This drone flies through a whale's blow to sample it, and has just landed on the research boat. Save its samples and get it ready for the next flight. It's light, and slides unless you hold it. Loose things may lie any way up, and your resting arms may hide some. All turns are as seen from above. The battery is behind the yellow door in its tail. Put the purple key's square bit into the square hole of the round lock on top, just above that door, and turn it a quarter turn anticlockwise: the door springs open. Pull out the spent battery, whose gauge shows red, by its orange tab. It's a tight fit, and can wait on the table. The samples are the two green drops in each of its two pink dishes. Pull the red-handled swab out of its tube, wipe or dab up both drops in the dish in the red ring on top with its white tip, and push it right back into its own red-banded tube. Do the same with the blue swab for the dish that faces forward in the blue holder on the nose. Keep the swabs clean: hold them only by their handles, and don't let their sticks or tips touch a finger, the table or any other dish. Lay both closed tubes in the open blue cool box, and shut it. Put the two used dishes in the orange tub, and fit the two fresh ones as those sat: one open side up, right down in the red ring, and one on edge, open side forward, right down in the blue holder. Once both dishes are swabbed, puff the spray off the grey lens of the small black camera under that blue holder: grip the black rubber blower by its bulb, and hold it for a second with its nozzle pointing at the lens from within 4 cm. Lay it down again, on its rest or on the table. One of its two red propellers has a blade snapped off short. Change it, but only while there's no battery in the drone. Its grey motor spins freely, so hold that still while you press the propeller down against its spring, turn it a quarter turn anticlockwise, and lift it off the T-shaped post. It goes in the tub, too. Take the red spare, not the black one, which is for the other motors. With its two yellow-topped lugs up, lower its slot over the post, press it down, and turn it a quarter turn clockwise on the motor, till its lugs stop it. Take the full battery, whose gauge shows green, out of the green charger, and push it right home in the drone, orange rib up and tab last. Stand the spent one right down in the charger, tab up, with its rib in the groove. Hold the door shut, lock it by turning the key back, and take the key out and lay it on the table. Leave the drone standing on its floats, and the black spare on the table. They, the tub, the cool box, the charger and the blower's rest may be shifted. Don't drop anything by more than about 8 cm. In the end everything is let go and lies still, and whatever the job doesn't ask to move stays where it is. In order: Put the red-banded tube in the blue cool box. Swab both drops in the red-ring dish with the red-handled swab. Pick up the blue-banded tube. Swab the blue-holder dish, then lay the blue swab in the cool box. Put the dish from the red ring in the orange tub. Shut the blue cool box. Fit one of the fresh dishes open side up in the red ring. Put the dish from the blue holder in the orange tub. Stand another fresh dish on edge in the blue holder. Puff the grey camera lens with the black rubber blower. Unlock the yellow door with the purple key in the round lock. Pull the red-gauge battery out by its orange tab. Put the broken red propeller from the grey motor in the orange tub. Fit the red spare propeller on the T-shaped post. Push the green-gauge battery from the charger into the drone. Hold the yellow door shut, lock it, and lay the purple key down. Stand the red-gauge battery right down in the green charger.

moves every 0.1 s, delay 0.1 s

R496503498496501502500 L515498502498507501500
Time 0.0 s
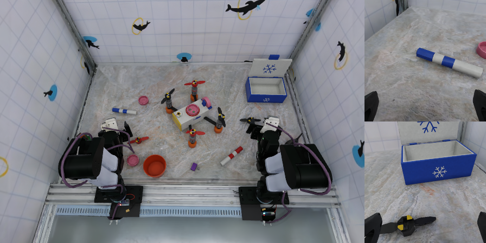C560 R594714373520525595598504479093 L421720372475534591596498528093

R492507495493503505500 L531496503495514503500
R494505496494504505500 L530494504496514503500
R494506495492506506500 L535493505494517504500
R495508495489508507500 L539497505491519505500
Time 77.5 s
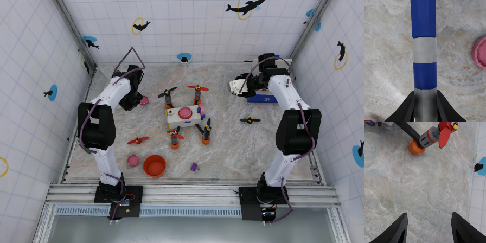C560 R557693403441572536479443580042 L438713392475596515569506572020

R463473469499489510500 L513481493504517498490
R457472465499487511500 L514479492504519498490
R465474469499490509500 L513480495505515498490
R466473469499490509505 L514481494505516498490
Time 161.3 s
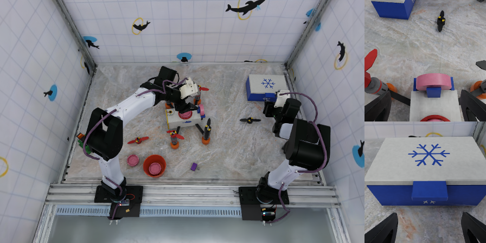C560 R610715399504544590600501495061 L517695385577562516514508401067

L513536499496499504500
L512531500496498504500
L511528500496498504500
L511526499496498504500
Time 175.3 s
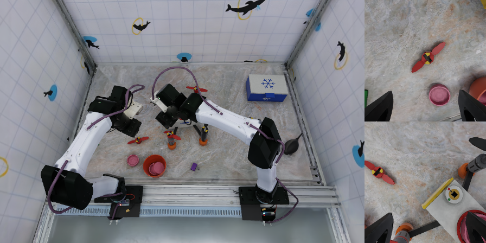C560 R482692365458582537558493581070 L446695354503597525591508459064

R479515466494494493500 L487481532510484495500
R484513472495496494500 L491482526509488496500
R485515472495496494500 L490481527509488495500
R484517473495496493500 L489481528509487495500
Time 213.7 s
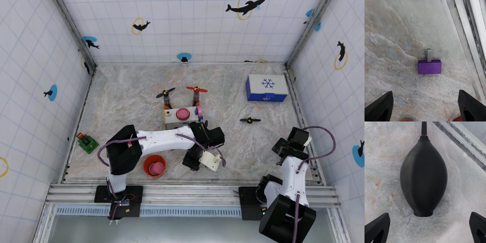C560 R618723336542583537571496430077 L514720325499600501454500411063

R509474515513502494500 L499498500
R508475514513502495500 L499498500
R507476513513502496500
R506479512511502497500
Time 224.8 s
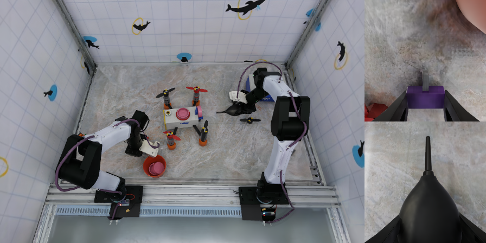C560 R564720390449586500493496600048 L451733342500600501472500404033

R481494486494496506490
R481494487494497506490
R481494488494498506490
R482494489495499506490
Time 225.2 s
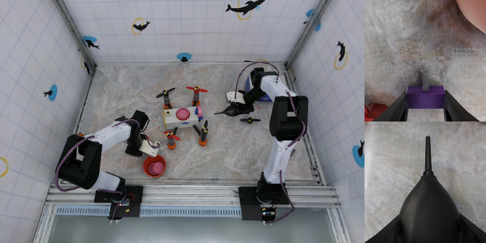C560 R561720389449586498489496599048 L451733342500600501472500404033

R485494489495500506490
R487494490495500506490
R490494489494500506490
R490494489494500506490
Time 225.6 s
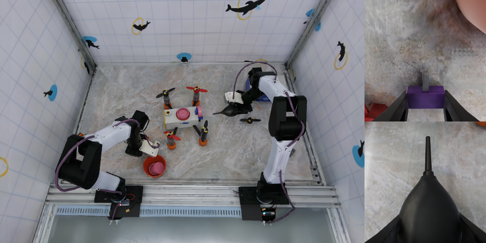C560 R560720389449586498488495599048 L451733342500600501472500404033

R490494488494500506490
R490494488494500506490
R491495489494500505490
R493496489495500504490
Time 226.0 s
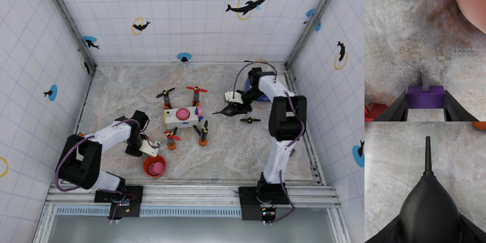C560 R559720389447585498489496599048 L451733342500600501472500404033

R496497491496500503490
R498498494497500501490
R500499496
R501500498
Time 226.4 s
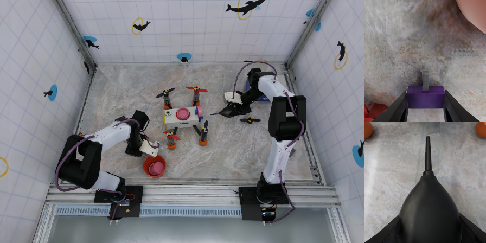C560 R557719387444583494489499599048 L451733342500600501472500404033

hold
hold
hold
R495500500 L500500500500500500523
R490499498 L500499500500500500523
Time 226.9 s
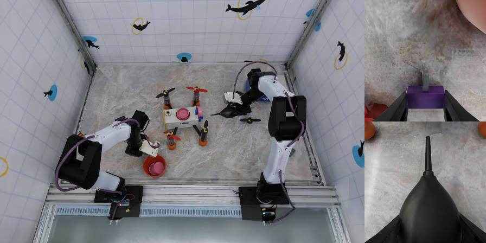C560 R557719386444583493489500599048 L451733342500600501472500404035

R486499497 L500500500500500500521
R484498498
R490496503503501499490 L500490500
R496494507505501500490 L500483500
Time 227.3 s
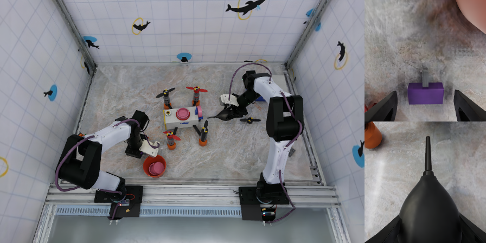C560 R553720383445583489488505599048 L451733342499600500472500404055

R500493510506501500490 L500477501
R501493510506501500490 L501479503
R501493510506501500490 L501480502
R501493510506501500490 L500482501
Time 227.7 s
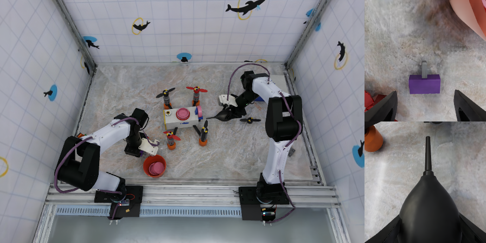C560 R552720383445583488488506599048 L451730341499600499472499404055

R501493509506500500490 L501481501
R501494507505500500490 L501481503
R501496505503500500490 L501482503
R501498503 L501483503
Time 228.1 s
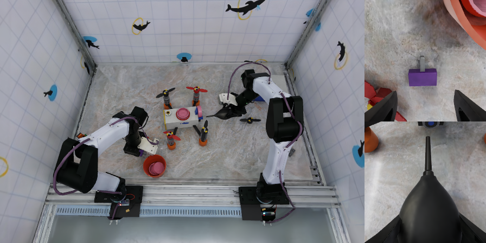C560 R552719384444583492488502599048 L451726341499600498472498404055

L501483502
L501485502503500499500
L501488503503500499500
L501490503503500499500
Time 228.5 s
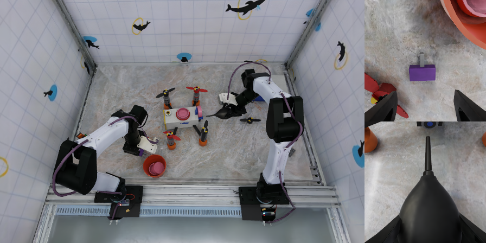C560 R552718385444583492488501599048 L450724341499600498472498404055

L501491504503500499500
L502491504503500499500
L502491505503500499500
L501493504503500499500
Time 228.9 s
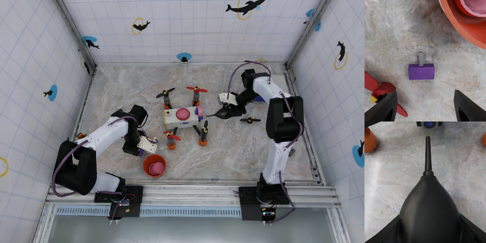C560 R552718385444583493488501599048 L450723341499600498472498404055

L501496502
hold
hold
hold
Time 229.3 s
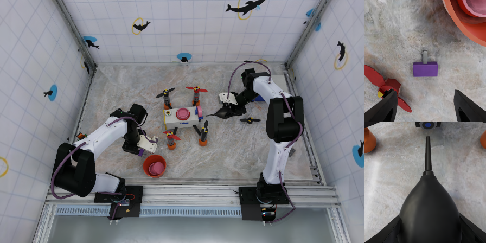C560 R552718385444583493488500599048 L451722342499600500472500404055

R512500500
R524498501499501501490
R533498505501506501490
R537500507503511501490
R533501501502516500490
R530500496503520499490
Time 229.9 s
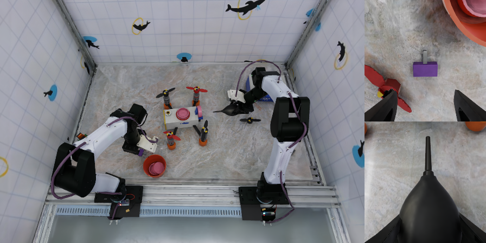C560 R563717388444583502498497600048 L451722342499600500472500404055

R528499492502524499490
R529500492501527499490
R530502492500528499490
R530504491500529500490
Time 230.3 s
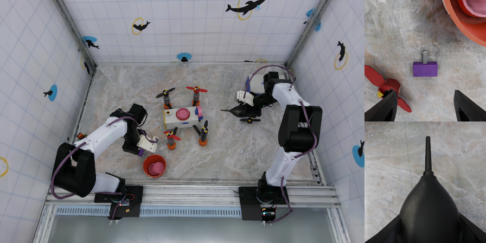C560 R571714384446583516522495597048 L451722342499600500472500404055

R529505490500529500490
R529504490501529500490
R529503490501529500490
R530503491501529500490
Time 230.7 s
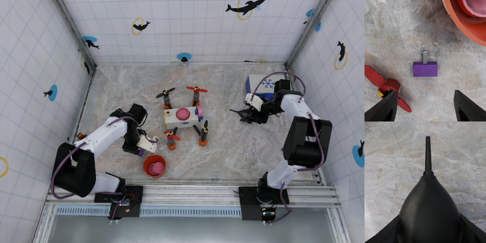C560 R579714378453583530548495588048 L451722342499600500472500404055

R531504490501530500490
R531505490501530500490
R530505489502530500490
R531505490502530499490
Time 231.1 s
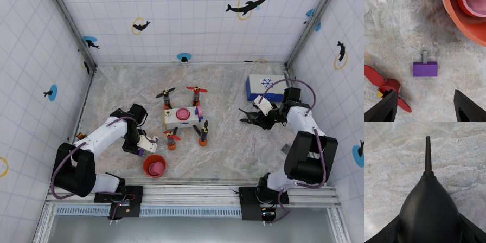C560 R586713374461582541568495574048 L451722342499600500472500404055

R531505490502530499490
R532504490503530499490
R532505489503530500490
R533505488503530500490
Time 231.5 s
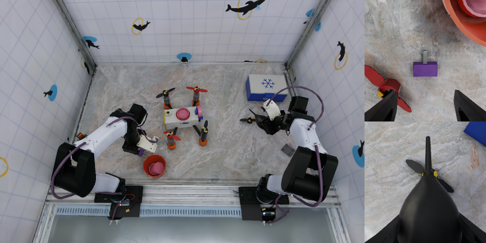C560 R594713368474582551585494552048 L451722342499600500472500404055

R533505489503530499490
R533505489503530499490
R533505488504531499490
R534505487504531499490
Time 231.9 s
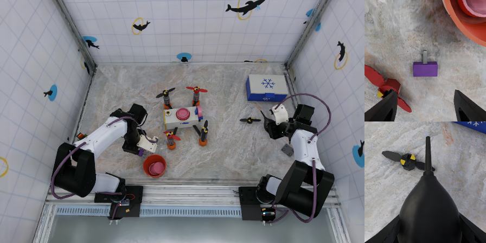C560 R601713363488581558596494527048 L451722342499600500472500404055

R534505487504531499490
R534504487504531498490
R534504487505531498490
R535504486505531498490
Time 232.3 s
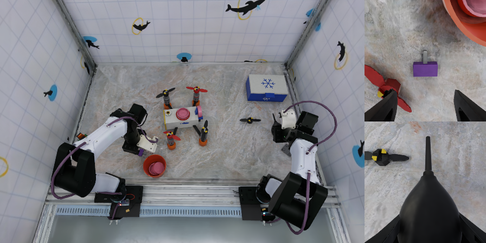C560 R608713357504580560600495500048 L451722342499600500472500404055

R536504486505532498490
R537503486506532497490
R536502485506532497490
R536502485506532496490
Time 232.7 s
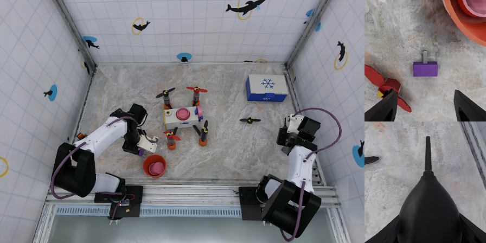C560 R616714351522578558595496469048 L451722342499600500472500404055

R534503486506532496490
R532505487506531496490
R529507489507532497490
R526508492508532497490
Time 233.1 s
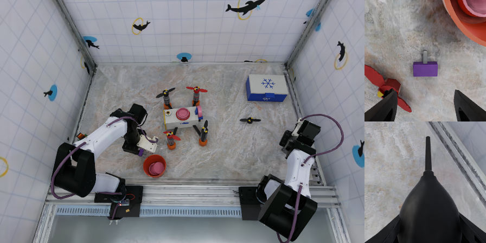C560 R622715347535578553586496448048 L451722342499600500472500404055

R520510496508525497490
R514511500507517497490
R511513502506511498490
R510512504505507497490
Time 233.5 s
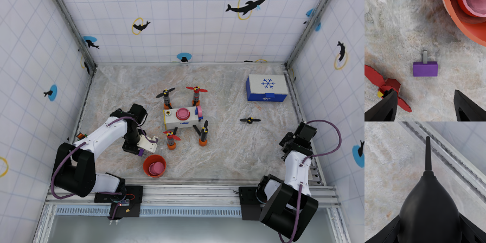C560 R625719345544576547574500432048 L451722342499600500472500404055

R509512504504505497490
R509512503504504496490
R509511503503504496490
R508512503503504496490
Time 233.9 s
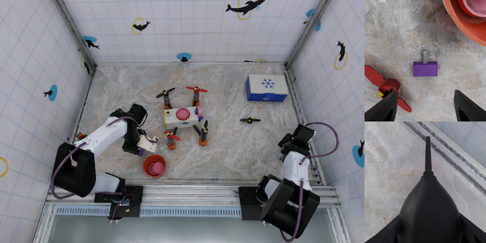C560 R625723345544576547572501431048 L451722342499600500472500404055

R508511503503504496490
R508510502503504495490
R508507502503504495490
R508507501503503496490
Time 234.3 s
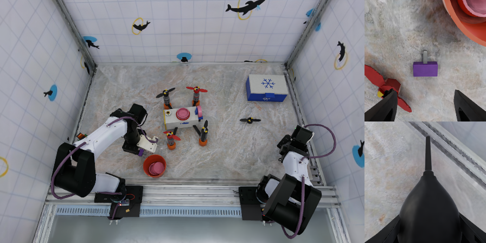C560 R625726346544576547572501431048 L451722342499600500472500404055

R507508500502503496490
R506509499501503497490
R505507499501503497490
R506505499502503496490
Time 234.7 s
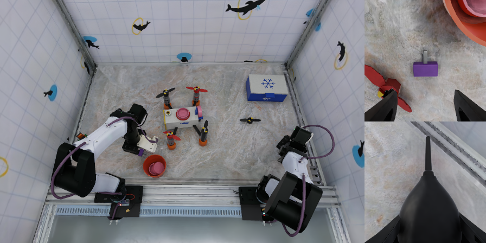C560 R625727346544577547572501431048 L451722342499600500472500404055

R507504500502503496490
R507504499502503496490
R507503500502503496490
R506503500502503496490
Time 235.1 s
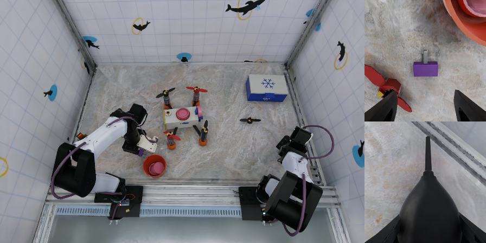C560 R625728346544576547572501431048 L451722342499600500472500404055

R506502500501503497490
R506499500501503497490
R504499500501502498490
R502499500
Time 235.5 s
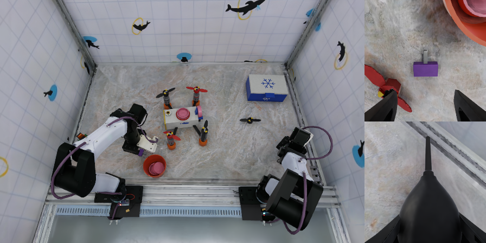C560 R626728345547575547570500429048 L451722342499600500472500404055

hold
hold
hold
hold
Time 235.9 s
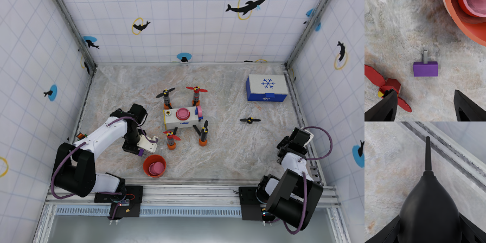C560 R627728345548574547570500428048 L451722342499600500472500404055

R499500500500500500531 L496497495499492499500
R500500500500500500531 L492495490497484499500
R499500500500500500526 L490494488495477498500
L490493484494474498500
